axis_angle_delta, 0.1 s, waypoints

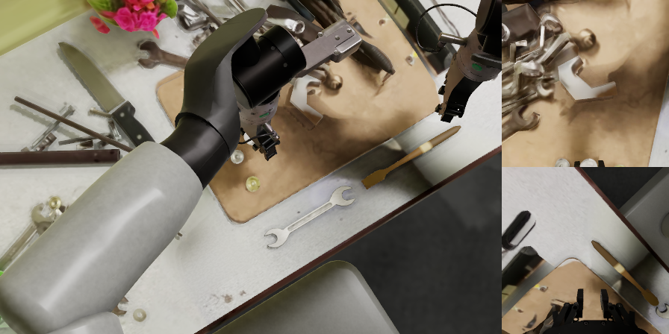R 320 -357 90, 0 0 -100, -71 70 0, 22. L 425 -94 53, 2 1 -100, -99 -14 -2, 24. Camera 188 49 941, 21 -13 -97, -51 -86 0

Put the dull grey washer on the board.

right position: 0.0 0.1 0.0; rotation: -0.41 -0.81 0.42 0.1
left position: -0.6 -1.8 -2.8; rotation: -0.58 0.77 0.26 1.7; gripper: 1.2
